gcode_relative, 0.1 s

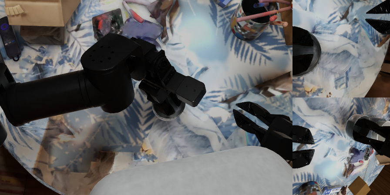R 316 -188 128, 54 51 -66, 84 -34 43, 11. L 317 -27 88, -22 -36 -91, -85 52 0, 17. Camera 156 38 894, 22 2 -98, 8 -100 0

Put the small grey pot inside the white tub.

T1 G91 G1 X0.0 Y0.0 Z0.0 A0.0 B0.0 C0.0 S9.8
T2 G91 G1 X1.1 Y3.1 Z5.6 A0.3 B0.0 C0.0 S33.9
